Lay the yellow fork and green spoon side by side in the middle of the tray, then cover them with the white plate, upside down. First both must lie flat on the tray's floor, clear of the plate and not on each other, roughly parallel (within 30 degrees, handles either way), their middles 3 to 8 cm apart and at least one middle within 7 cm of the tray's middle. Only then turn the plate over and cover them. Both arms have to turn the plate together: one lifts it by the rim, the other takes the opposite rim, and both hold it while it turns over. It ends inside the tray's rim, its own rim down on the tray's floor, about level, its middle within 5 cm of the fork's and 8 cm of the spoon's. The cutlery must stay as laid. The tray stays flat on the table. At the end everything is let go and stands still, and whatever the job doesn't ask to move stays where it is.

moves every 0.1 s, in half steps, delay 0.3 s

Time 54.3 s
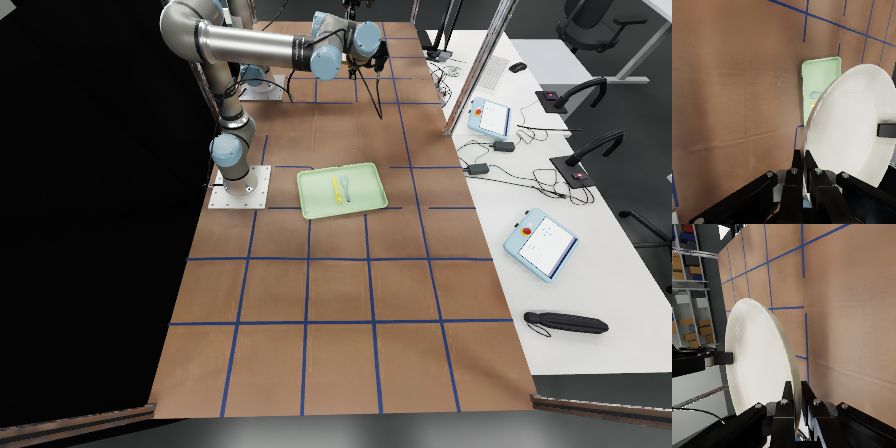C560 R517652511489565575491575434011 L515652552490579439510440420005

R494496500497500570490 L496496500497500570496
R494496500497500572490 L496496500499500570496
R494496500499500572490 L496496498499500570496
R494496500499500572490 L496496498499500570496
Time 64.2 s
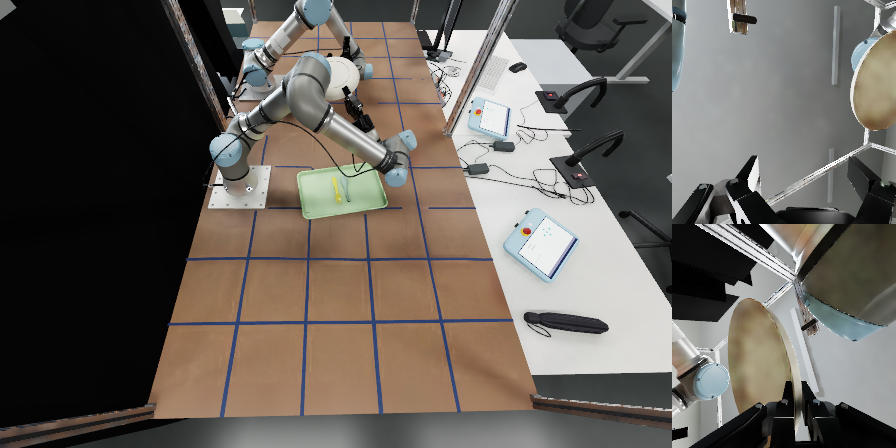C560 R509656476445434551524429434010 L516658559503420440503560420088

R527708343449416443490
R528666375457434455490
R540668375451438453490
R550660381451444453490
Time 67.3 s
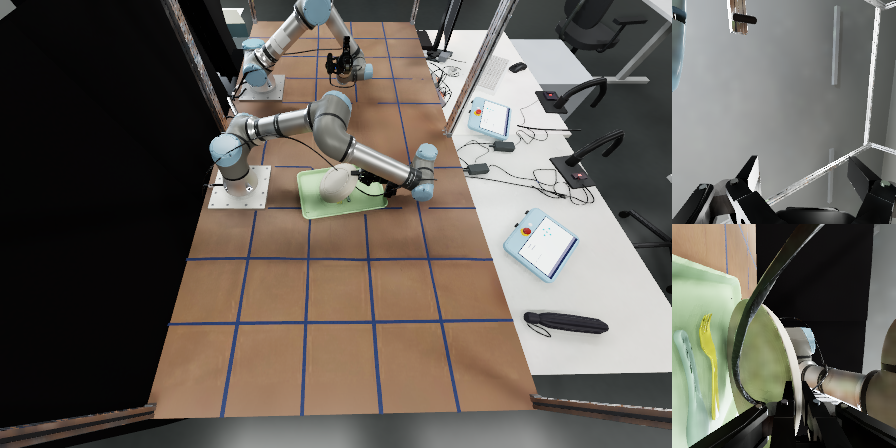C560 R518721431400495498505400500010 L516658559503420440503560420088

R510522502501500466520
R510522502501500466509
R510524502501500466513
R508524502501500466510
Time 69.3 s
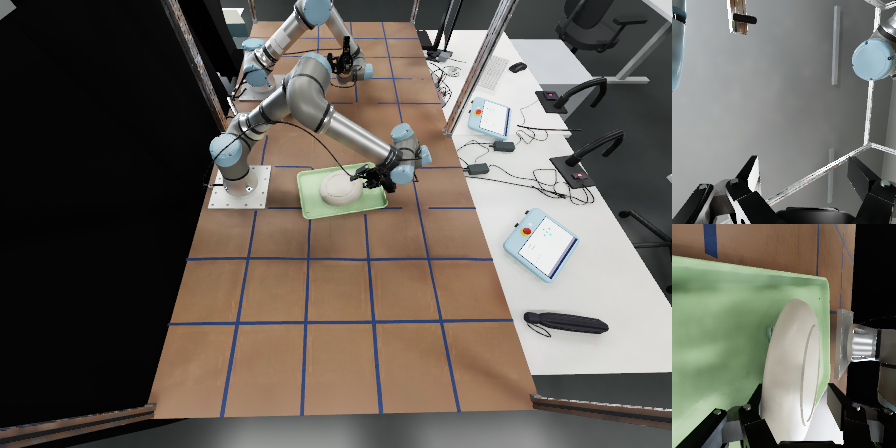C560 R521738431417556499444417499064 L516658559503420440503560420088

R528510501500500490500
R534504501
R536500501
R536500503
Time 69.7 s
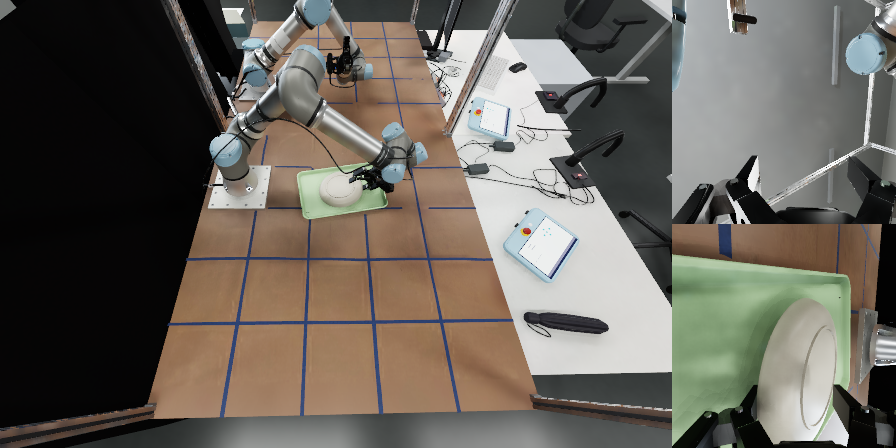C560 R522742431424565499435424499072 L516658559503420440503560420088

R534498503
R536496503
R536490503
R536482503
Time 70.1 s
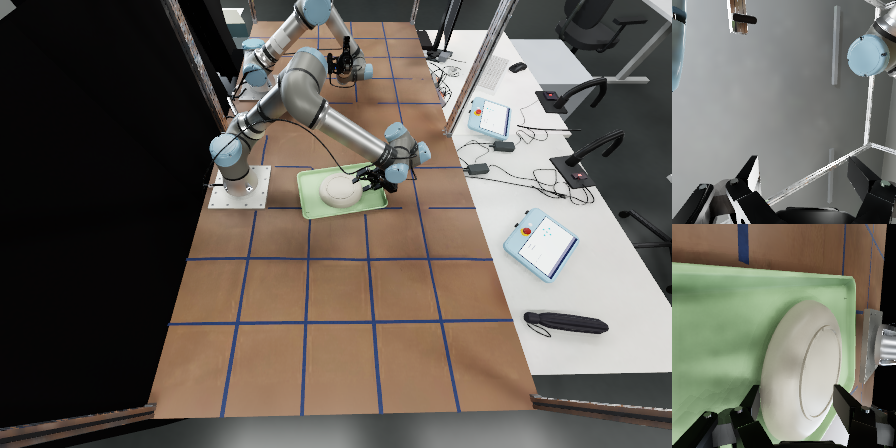C560 R526742431425567499433425499073 L516658559503420440503560420088

R536476503
R530478501
R526472502
R522468502
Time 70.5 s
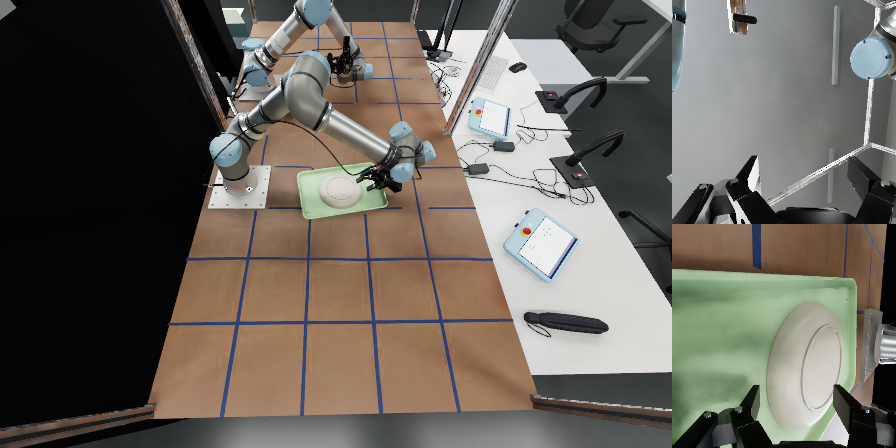C560 R531741431425567499433425499073 L516658559503420440503560420088

R522462502
R522460504
R522458504
R522456504
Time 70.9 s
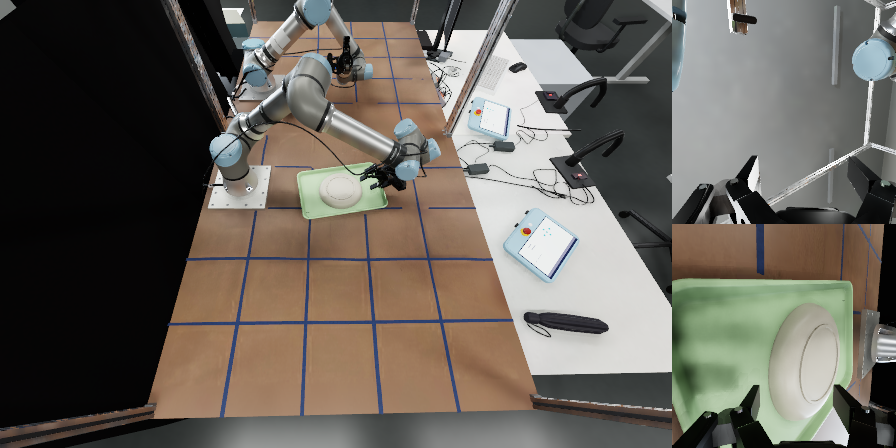C560 R534738431425567499433425499073 L516658559503420440503560420088

R522456504
R520460502
R514470502
R508480502
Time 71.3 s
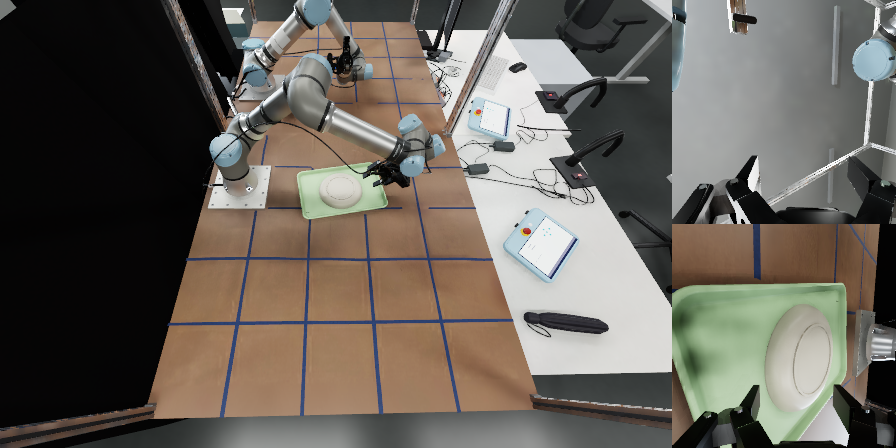C560 R537733431425567499433425499073 L516658559503420440503560420088

R504490502
R502494502
hold
hold
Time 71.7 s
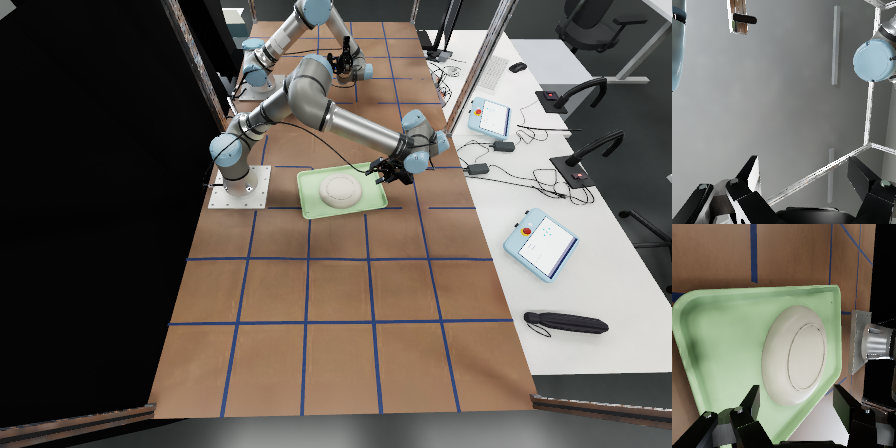C560 R539729431425567499433425499073 L516658559503420440503560420088

hold
hold
hold
hold
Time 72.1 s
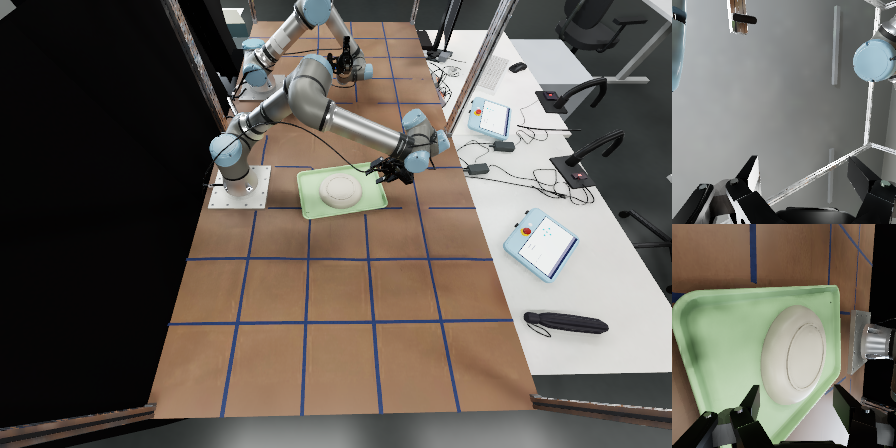C560 R539728431425567499433425499073 L516658559503420440503560420088

hold
hold
hold
hold
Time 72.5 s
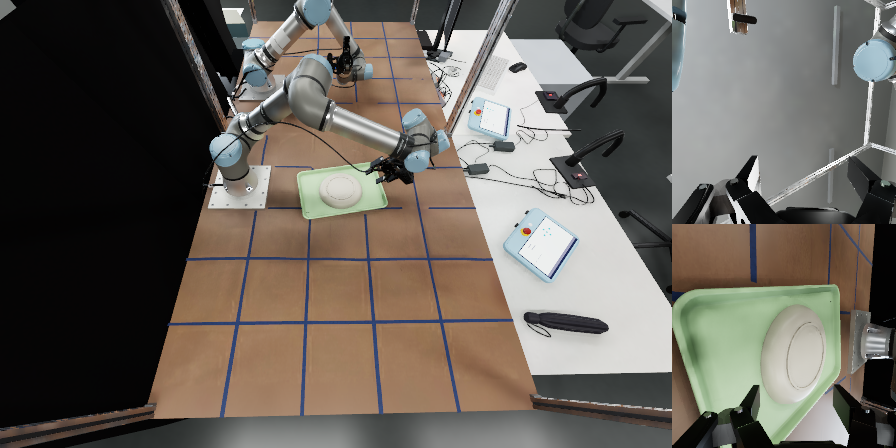C560 R539728432425567499433425499073 L516658559503420440503560420088

hold
hold
hold
hold
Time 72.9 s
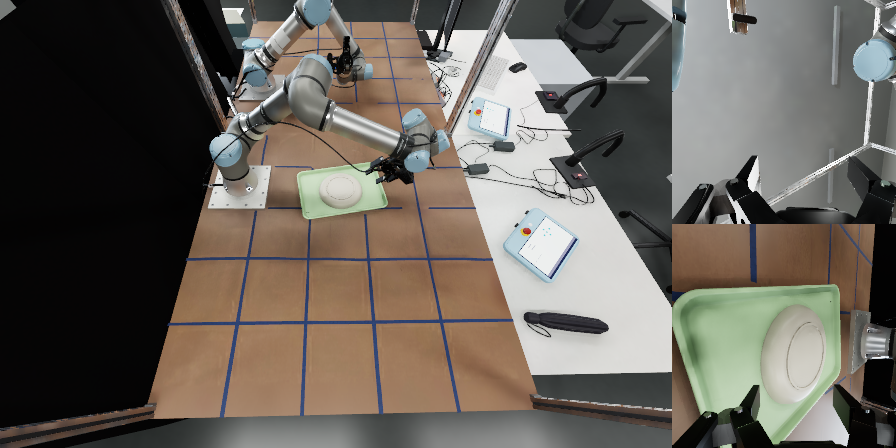C560 R539728432425567499433425499073 L516658559503420440503560420088

hold
hold
hold
hold
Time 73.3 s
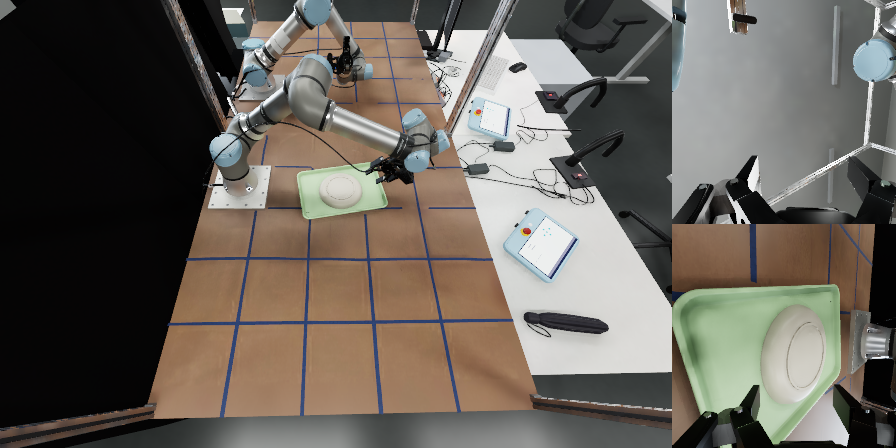C560 R539728432425567499433425499073 L516658559503420440503560420088

done
